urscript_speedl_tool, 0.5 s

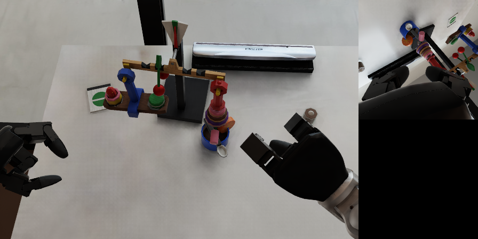R 107 550 277, -38 56 73, -83 -56 0, 27, tips -13 60 126, -13 95 123, -48 37 56. L -211 588 260, 92 38 -12, 19 -15 97, 29, tips 23 67 122, 26 103 127, 51 42 48. Camera 708, -3 87 50, 100 4 0

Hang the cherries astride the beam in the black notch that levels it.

speedl(in_tool([-0.012, -0.045, -0.010, -0.01, 0.06, -0.03]), a=5) # right
rq_move(166) # right
set_thumb([0.000, 0.000, 0.000]) # right
set_index([0.000, 0.000, 0.000]) # right
set_middle([0.000, 0.000, 0.000]) # right
speedl(in_tool([0.000, 0.000, 0.000, 0.00, 0.00, 0.00]), a=5) # left
rq_move(162) # left
set_thumb([0.000, 0.000, 0.000]) # left
set_index([0.000, 0.000, 0.000]) # left
set_middle([0.000, 0.000, 0.000]) # left
